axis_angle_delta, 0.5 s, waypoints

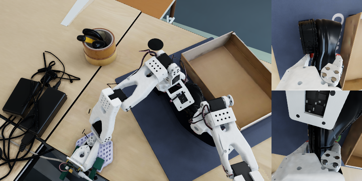R 169 -39 69, 7 1 -100, 95 -31 6, 46. L 238 85 69, 18 -7 -98, 83 -53 19, 56. Camera -140 -5 695, 44 23 -87, 48 -88 1

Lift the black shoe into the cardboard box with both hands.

right position: -4.2 -3.4 1.2; rotation: -0.16 0.12 0.98 16.2; gripper: 0.1
left position: -8.8 -2.0 1.8; rotation: -0.32 0.17 0.93 18.9; gripper: 1.0
